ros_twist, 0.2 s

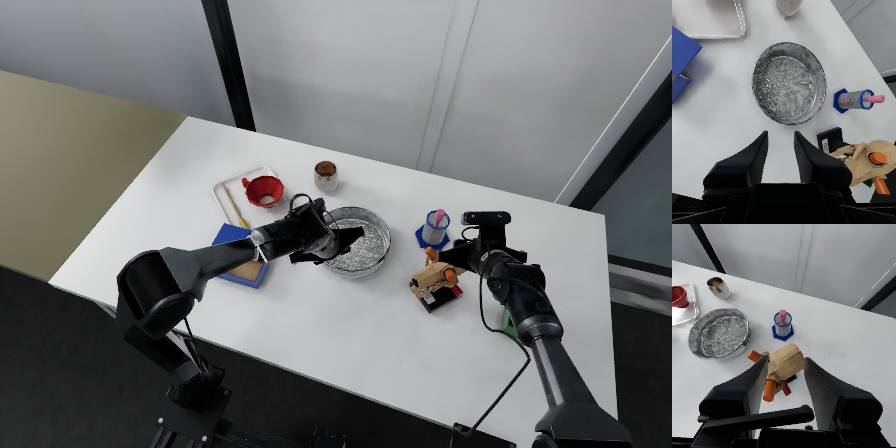R 390 -165 232, 68 22 -70, 31 -95 0, 44. L 330 110 163, 39 -8 -91, 53 -79 30, 33. Camera -109 -50 928, 55 19 -82, 33 -95 -1

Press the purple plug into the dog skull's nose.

right_twist: {linear: {x: 0.074, y: 0.038, z: -0.010}, angular: {x: 0.01, y: 0.02, z: -0.15}}
right_gripper: {position: 0.044}
left_twist: {linear: {x: -0.020, y: 0.084, z: -0.022}, angular: {x: 0.10, y: 0.02, z: -0.15}}
left_gripper: {position: 0.034}
